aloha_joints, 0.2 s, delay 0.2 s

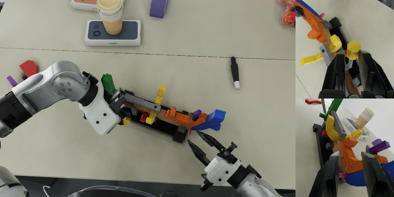R joints -1 -78 42 -12 17 -41 -7, 230 -105 115, 60 79 -9, 70 -47 54, 24. L joints -68 70 -59 -6 -24 -18 -68, 244 60 141, -10 -63 -77, -67 62 -42, 14. Camera 62 -18 683, 41 6 -91, 14 -99 0
[-1.187, 1.222, -1.024, -0.113, -0.420, -0.319, -1.183, 0.18, -0.013, -1.354, 0.733, -0.208, 0.295, -0.720, -0.126, 0.30]

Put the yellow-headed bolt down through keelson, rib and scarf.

[-1.239, 1.138, -0.987, -0.048, -0.625, -0.014, -1.139, 0.00, -0.013, -1.354, 0.733, -0.208, 0.295, -0.720, -0.126, 0.30]
